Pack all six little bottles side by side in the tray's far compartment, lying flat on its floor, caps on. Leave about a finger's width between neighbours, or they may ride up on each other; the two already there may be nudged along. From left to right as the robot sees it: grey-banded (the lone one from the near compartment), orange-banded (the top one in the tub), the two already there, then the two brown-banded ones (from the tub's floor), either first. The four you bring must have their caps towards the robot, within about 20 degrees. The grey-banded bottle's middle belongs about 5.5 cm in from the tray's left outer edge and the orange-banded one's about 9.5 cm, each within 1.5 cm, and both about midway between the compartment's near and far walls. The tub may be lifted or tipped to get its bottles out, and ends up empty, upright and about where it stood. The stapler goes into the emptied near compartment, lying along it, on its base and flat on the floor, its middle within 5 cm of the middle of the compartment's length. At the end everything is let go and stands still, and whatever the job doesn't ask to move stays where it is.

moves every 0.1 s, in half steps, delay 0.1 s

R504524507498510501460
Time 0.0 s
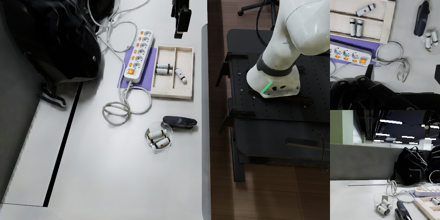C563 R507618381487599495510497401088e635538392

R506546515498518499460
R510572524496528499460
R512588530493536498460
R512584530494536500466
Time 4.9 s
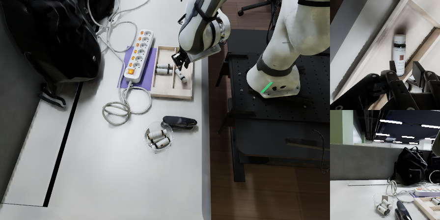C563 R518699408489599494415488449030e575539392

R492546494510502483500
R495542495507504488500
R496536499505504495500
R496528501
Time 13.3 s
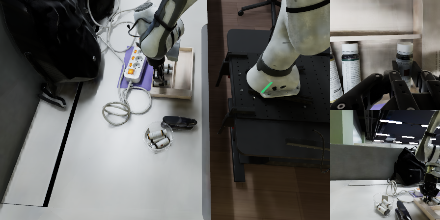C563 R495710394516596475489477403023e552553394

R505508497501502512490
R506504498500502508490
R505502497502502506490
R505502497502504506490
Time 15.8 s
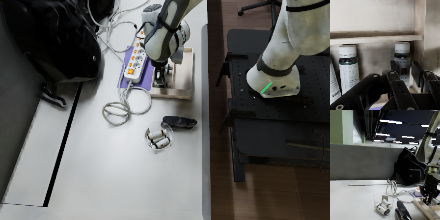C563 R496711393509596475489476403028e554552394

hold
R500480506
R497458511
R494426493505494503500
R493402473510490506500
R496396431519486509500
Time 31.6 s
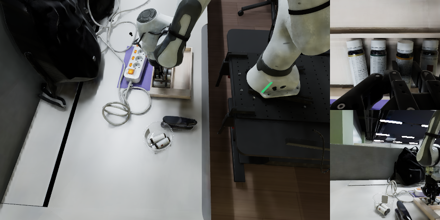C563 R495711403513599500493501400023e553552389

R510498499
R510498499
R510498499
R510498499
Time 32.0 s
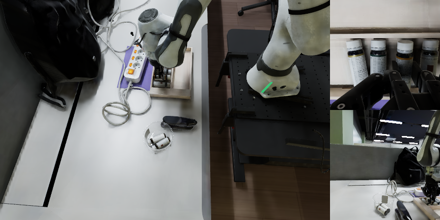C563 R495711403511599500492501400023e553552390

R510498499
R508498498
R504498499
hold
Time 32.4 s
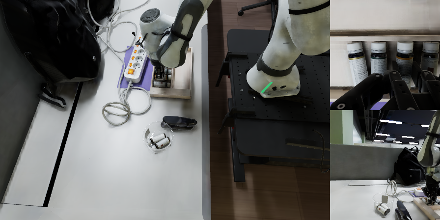C563 R496711403511599500492501400023e554552390

hold
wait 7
R499496498500500500514
R499496498500500500507
R499496498500500500507
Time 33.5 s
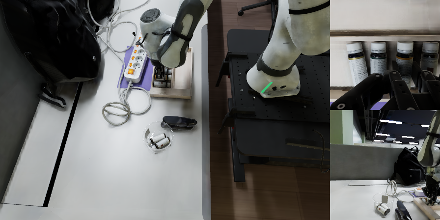C563 R496711403511599500493501400027e554551390

hold
hold
hold
hold
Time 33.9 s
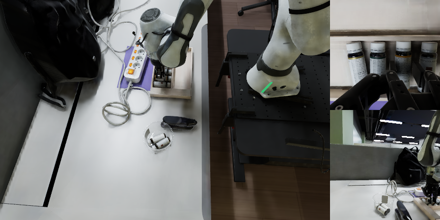C563 R496710403511599500493501400030e554551390

R496478501
R494454500
R493432489502514499495
R493418479504530499495
R496424468506544498500
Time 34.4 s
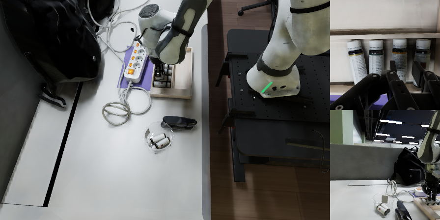C563 R495704402511599498488499401025e559548390

R498436461506550498500
R503450458506554498500
R504460460508556498500
R503468458508558498500
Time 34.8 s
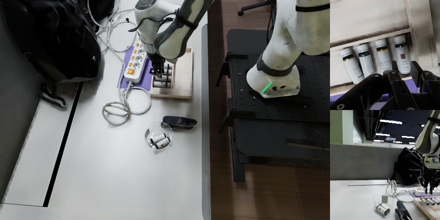C563 R494695396511599496467500406025e565544388

R503472456506558498500
R502478452506558498500
R501482450506558498500
R499488449505560497500
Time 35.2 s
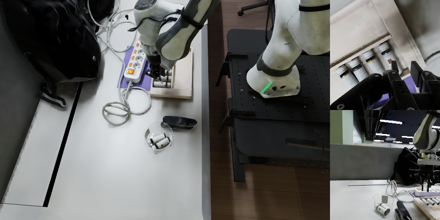C563 R494691388511599495443502418025e569542386

R498492445505560497500
R498496445505560497500
R496498443505560497500
R496500443505560497500
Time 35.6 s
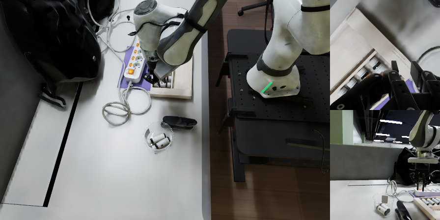C563 R495690380511599493422505437025e571541384

R495500441505560495500
R493502440505560495500
R491500440503560495500
R488502439505560495500
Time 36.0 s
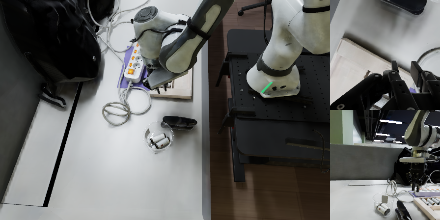C563 R495689370511599491407507464025e571541382

R486502440505560495500
R486504438505558495500
R485506436504558493500
R485508436504560493500
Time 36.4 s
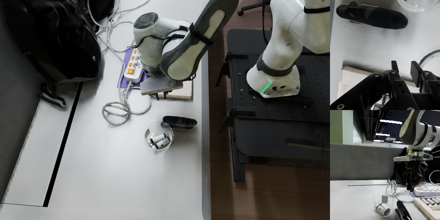C563 R495689362511599489401509488025e572541380

R485510436504560493500
R483512436506560492500
R483514436506560490500
R483514436506560490500
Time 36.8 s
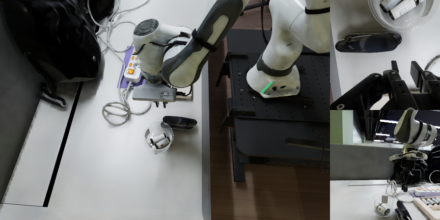C563 R496688353511599487402513516025e572541377

R481516435506560490500
R481516435506558490500
R483518434506558490500
R483518434506560490500
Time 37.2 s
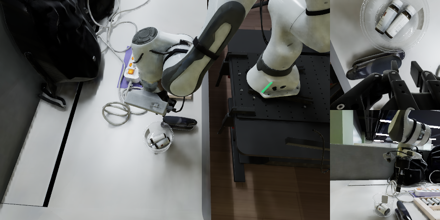C563 R495688344511598485411516542025e572542374

R483520436506560490500
R482520453506544492500
R481520458504540493500
R482522461504538493500
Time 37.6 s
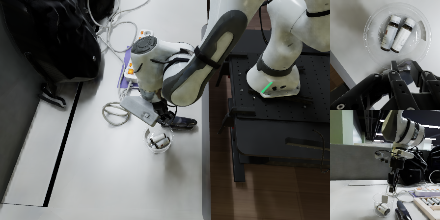C563 R495688335511598483424519563025e571543371

R482520463504538493500
R484520471505530495500
R485522473505526495500
R483522475505524495500
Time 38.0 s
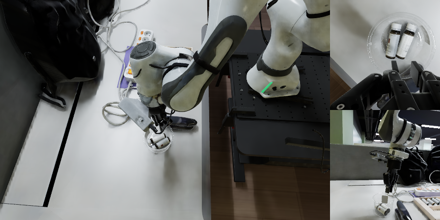C563 R495689331511598482435521573025e570544369

R483524475505524497500
R483524475505524497500
R483526474503524497500
R483524475503522497500
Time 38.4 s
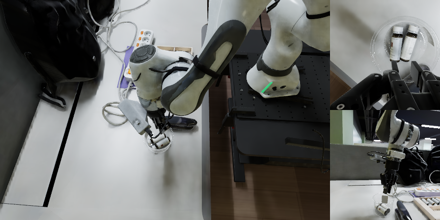C563 R495690328511598481443522579025e570545368

R481522482504518499500
R480520489504512499500
R481518492504508501500
R481518492504508501500
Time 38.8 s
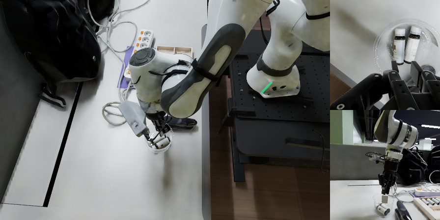C563 R495690327512597481448523582025e569546367

R481518492504506501500
R484516494504506501500
R487514497
R490508501
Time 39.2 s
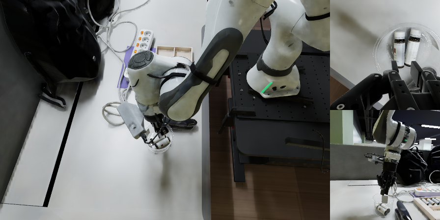C563 R494692326512598481450522584025e568547365

R493502504
R497498505
R499496504
R503496503
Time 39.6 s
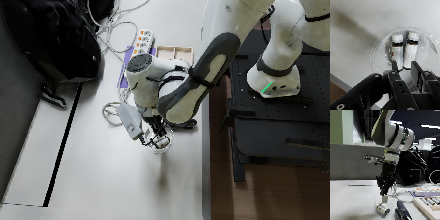C563 R493693326511598482451521585025e567548364

R504496501
R504496501
R504496501
R504496501
R503496503
R503496503
R504512499498498501500
R507530496498496501500
R508554492
R509570487498494499500
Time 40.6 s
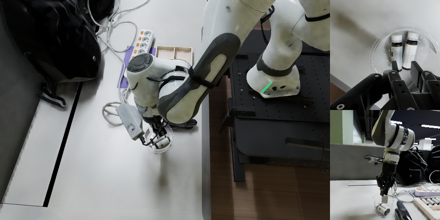C563 R493694326510598482451520584025e567548364

R507576486498492499500
R503572487498494499500
R496562486
R492550486
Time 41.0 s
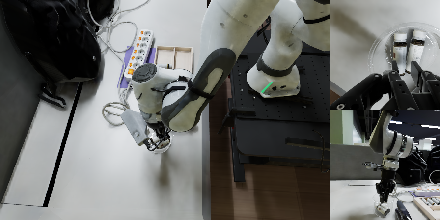C563 R496702325511598484449520584025e564552361

R488536487
R488530487
R491528488
R491524488
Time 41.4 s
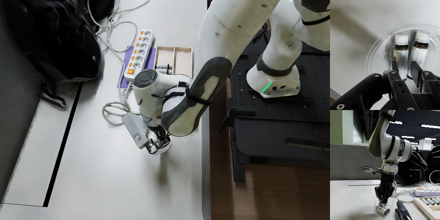C563 R496706324511598484449519584025e562554359

R493526489e484520486
R493528489e484522486
R495530489
R495530489
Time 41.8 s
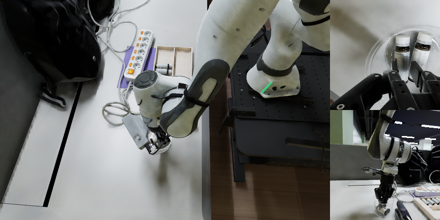C563 R496708324511598483449520583025e561555358

R495526489
R493522489
R493518489
R494516491
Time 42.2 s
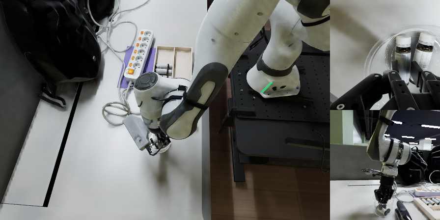C563 R496709323511598483449520583025e560556357

R494516491
R494516491
R494514493
R497512495
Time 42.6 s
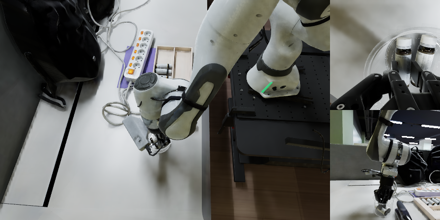C563 R496710323511598482448521583025e560557357

R497508497
R499508498
R502506499
R502506501
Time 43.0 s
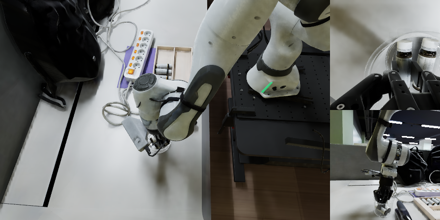C563 R495710322511598482448521583025e559557356

R502506501
R502506501
R502506501
R502506501
R502506501
R502506501
R502506501
R502506501500500500475
R502506501500500500475
R504506501499500498478
R504506501499500498479
